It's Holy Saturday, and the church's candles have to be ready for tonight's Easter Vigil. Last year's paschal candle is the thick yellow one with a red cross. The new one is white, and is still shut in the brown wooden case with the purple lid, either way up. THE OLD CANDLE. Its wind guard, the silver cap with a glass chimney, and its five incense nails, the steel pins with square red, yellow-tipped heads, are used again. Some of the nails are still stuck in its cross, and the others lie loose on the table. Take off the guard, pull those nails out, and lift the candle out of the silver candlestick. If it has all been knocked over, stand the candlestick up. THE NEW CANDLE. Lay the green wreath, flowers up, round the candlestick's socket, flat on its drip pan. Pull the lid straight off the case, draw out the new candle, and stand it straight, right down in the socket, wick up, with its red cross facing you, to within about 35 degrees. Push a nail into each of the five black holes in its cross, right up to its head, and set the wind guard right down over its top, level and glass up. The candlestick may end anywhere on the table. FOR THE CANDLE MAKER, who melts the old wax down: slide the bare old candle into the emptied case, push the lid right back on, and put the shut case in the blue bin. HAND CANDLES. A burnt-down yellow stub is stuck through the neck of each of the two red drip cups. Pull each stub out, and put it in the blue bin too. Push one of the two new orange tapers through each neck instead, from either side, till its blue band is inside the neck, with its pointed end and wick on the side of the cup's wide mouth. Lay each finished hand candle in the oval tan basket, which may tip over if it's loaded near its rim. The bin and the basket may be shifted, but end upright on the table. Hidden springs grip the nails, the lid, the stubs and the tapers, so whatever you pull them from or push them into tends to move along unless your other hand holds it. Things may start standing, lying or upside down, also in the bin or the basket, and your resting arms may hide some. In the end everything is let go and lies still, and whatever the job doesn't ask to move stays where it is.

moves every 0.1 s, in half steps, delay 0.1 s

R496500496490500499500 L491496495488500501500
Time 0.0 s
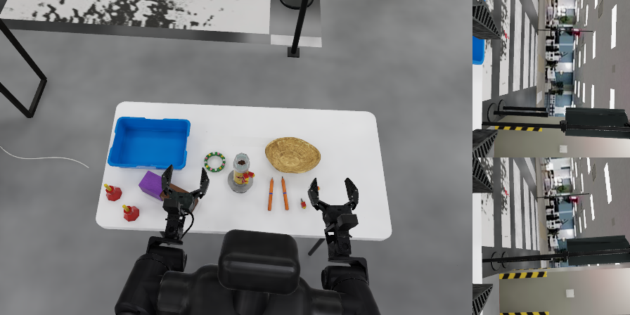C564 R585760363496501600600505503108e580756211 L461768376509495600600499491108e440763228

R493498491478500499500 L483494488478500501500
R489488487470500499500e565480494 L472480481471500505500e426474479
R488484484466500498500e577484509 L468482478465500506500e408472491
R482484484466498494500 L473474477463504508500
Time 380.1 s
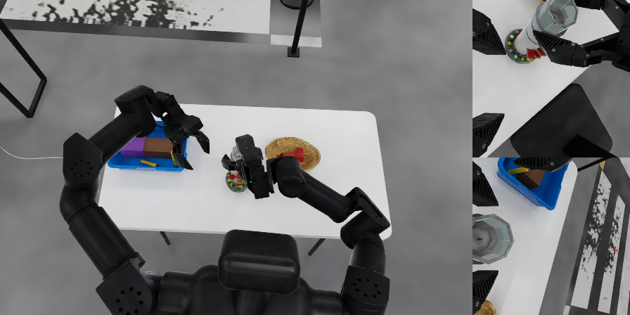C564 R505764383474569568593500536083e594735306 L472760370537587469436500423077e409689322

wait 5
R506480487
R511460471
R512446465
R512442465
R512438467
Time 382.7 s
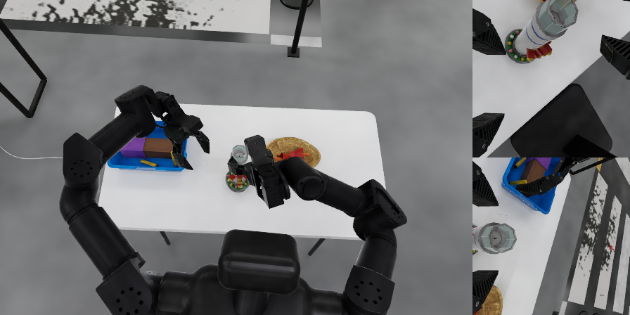C564 R510741369474569568593500536083e600725309 L472760370537587469436500423077e409689322

hold
hold
hold
hold
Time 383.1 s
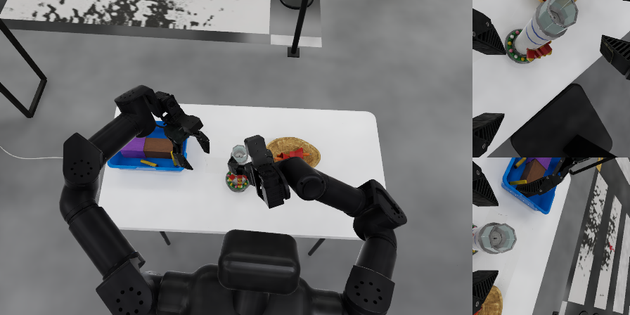C564 R510741369474569568593500536083e600725309 L472760370537587469436500423077e409689322

done
